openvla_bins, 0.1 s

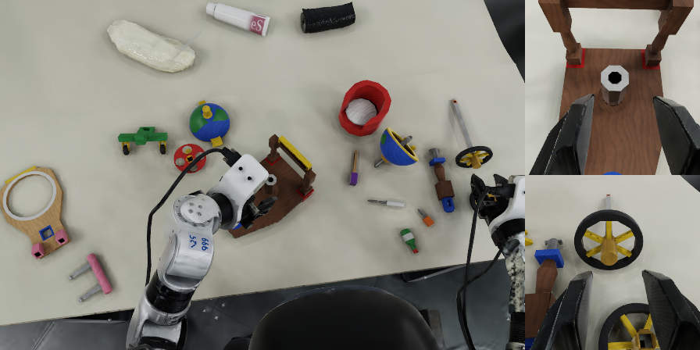R 403 9 689, 1 -72 69, 100 2 0, 35. L 4 25 642, 59 -24 77, 66 69 -30, 42. Camera 686, 0 -37 -93

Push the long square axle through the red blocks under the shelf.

128 128 128 128 128 128 107 129 128 130 127 127 128 137
